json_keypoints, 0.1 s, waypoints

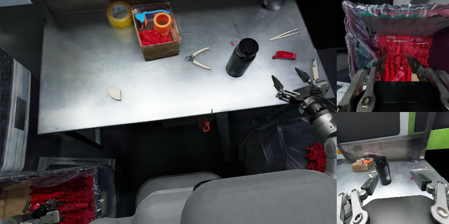R 421 -346 173, 94 23 -25, 23 -97 -1, 88. L 42 525 -149, 13 -27 -95, -99 -7 -12, 55. Camera 112 81 849, 30 -3 -95, -10 -100 0
{"right": {"points": [308.6, -373.8, 203.3, 408.7, -293.7, 173.5, 434.0, -398.9, 172.2]}, "left": {"points": [25.9, 557.9, -34.6, 4.4, 522.4, -153.3, 79.2, 527.5, -144.4]}}

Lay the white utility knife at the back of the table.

{"left": {"points": [33.2, 544.8, 24.5, 11.5, 509.7, -94.4, 86.8, 514.3, -85.3]}}
